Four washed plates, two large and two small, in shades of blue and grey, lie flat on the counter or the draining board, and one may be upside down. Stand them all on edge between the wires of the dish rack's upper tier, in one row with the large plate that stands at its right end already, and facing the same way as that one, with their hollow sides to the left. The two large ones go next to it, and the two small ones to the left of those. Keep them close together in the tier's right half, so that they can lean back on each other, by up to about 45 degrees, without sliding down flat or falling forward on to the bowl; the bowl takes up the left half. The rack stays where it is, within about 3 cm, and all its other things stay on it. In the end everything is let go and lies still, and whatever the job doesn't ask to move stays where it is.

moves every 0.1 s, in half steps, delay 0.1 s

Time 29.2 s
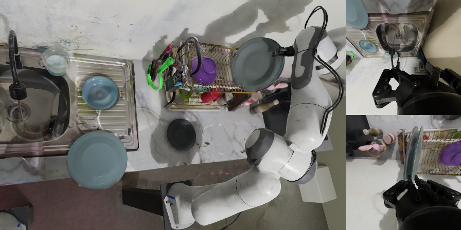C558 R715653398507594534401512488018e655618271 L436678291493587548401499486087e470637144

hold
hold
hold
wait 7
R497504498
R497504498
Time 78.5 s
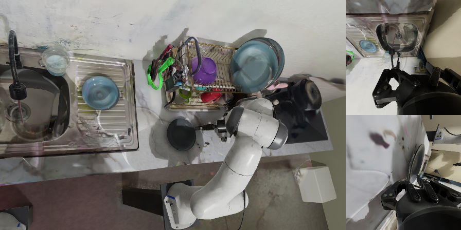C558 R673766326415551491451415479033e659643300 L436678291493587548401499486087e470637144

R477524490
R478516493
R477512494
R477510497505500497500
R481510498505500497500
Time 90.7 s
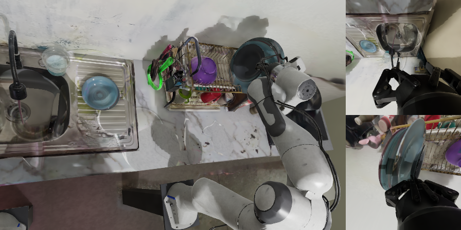C558 R701662387524568570405529504005e649609234 L436678291493587548401499486087e470637144

R499504494
R500502497
hold
hold
hold
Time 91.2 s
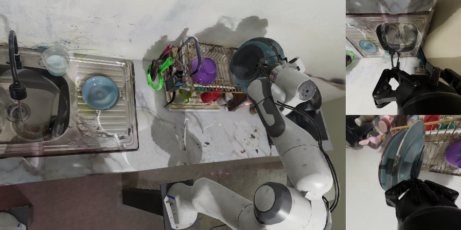C558 R701663387524568569405530504005e649609234 L436678291493587548401499486087e470637144

R500506500500500497495
R502512501501498496495
R503514500
R502516501504500495495
R503518502502500494495
R502516504504500495495
R499518504
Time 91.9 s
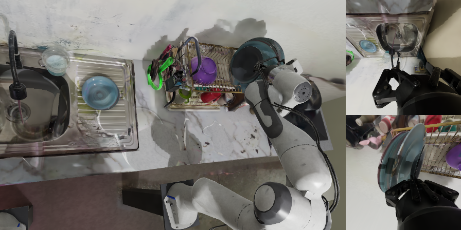C558 R701666386525567570405532504005e649609234 L436678291493587548401499486087e470637144

R499518507
R499516507
R499518507
R500518510
R500518510
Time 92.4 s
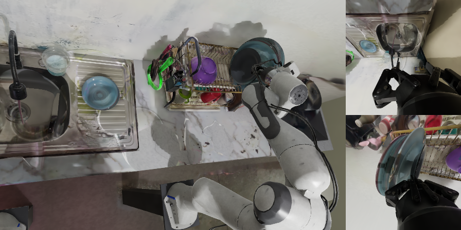C558 R701668385526567570405532504005e649609234 L436678291493587548401499486087e470637144

R499520512
R499520512
R499520514
R499520514
R499522514
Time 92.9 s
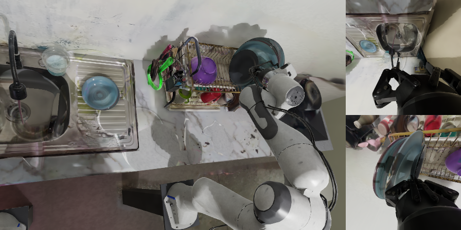C558 R701671385526567570405532504005e649609234 L436678291493587548401499486087e470637144

R500520513
R500520513
R500520513
R500522513
R500528510
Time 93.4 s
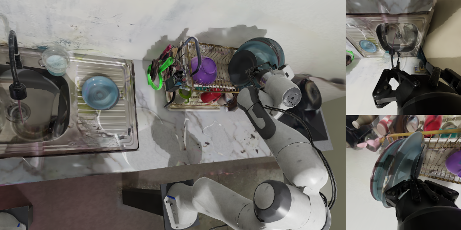C558 R700673385526566571406533504005e649609235 L436678291493587548401499486087e470637144

R500532510
R501534508
R502534507
R502532507
R500500500500500500495
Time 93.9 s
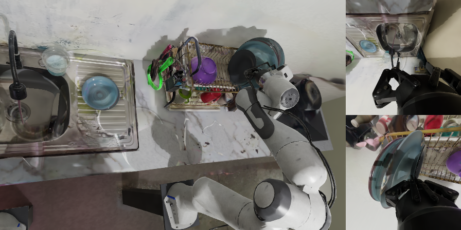C558 R700674386526565572406533505005e649609236 L436678291493587548401499486087e470637144

hold
hold
hold
R500500500500500500514
R500500500500500500513
R500500500500500500512
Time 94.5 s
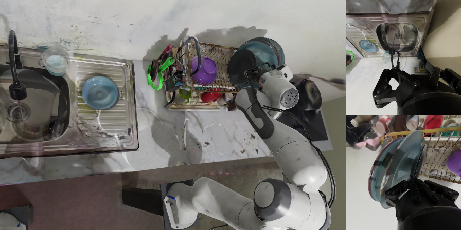C558 R700674386526564572406533505010e649609236 L436678291493587548401499486087e470637144

R500504500
R499510502
R499510502
R499510502
R499510502
R498510503
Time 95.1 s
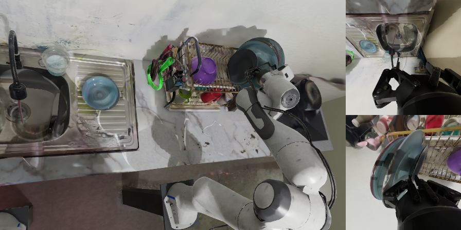C558 R700673386527564572406533506018e649609236 L436678291493587548401499486087e470637144

R498508503
R498506503
R500502503
hold
hold
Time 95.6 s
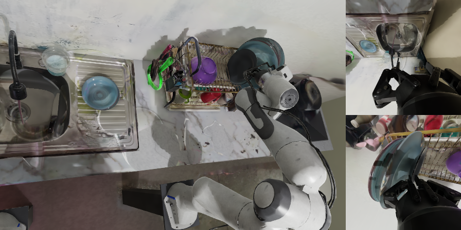C558 R700674386526565572406533505018e649609236 L436678291493587548401499486087e470637144

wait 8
R500498503
hold
hold
hold
hold
hold
hold
R497488495
R494476488
R488450473
R483428456
